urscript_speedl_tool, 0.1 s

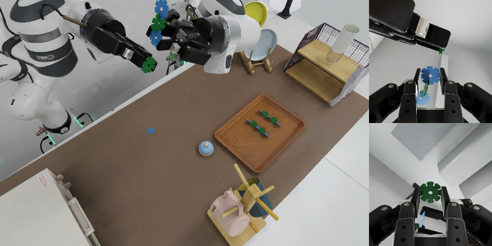R -78 320 353, 69 -5 -72, 53 71 46, 32. L -49 277 370, -67 -43 -61, 56 25 -79, 32. Camera 957, 0 83 55, 100 1 0

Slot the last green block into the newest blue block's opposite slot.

speedl(in_tool([0.000, 0.000, 0.000, 0.00, 0.00, 0.00]), a=5) # right
rq_move(254) # right
speedl(in_tool([0.022, 0.008, 0.008, 0.00, 0.00, 0.00]), a=5) # left
rq_move(254) # left
